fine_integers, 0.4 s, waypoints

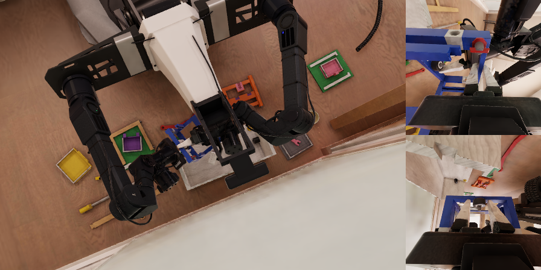R 168 -110 215, -13 70 -70, -97 -23 -4, 34. L 171 -123 300, -3 -96 -28, 2 -28 96, 8. Camera 328 -115 1494, -13 6 -99, 42 91 0
16803,-11010,21543,-19765,15429,7896,3366,17051,-12260,30029,18502,-28,-409,784

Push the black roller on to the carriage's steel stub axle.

17222,-12716,23089,-19795,15450,7825,3358,17041,-12300,30092,18454,-41,-370,0
